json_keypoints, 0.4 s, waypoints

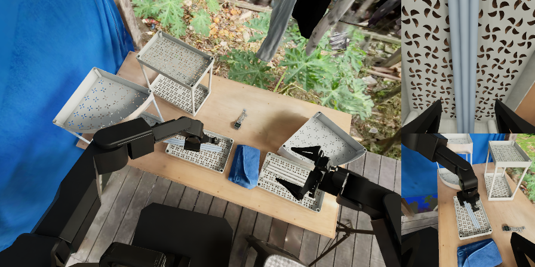R 366 -298 399, 31 86 -40, 94 -34 0, 99. L 473 13 61, -1 9 -100, -100 -4 0, 57. Camera 191 -90 1026, 33 8 -94, 21 -98 -1
{"right": {"points": [328.9, -400.9, 447.3, 310.5, -277.2, 399.3, 422.2, -317.9, 398.9]}, "left": {"points": [474.1, 2.7, 180.6, 435.2, 11.8, 61.2, 511.7, 15.2, 61.1]}}

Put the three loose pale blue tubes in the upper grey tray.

{"right": {"points": [328.9, -401.1, 447.0, 310.0, -277.1, 399.3, 422.7, -318.1, 398.8]}, "left": {"points": [479.2, 5.6, 185.0, 441.7, 15.5, 65.2, 518.1, 19.0, 65.9]}}
